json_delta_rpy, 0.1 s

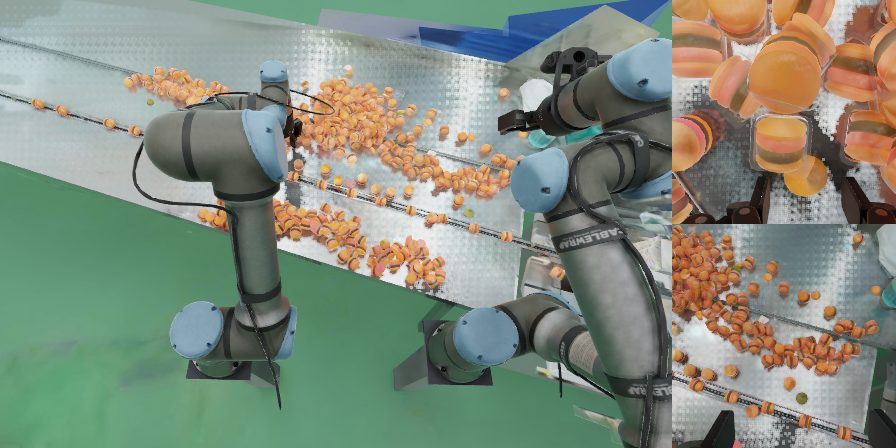R 372 -367 416, 49 0 -87, 1 -100 1, 88. L 644 191 6, 0 0 -100, 67 -74 0, 51. Camera -163 15 999, 47 0 -88, 2 -100 1

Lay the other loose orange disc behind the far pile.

{"left": {"grip": 0.12}}
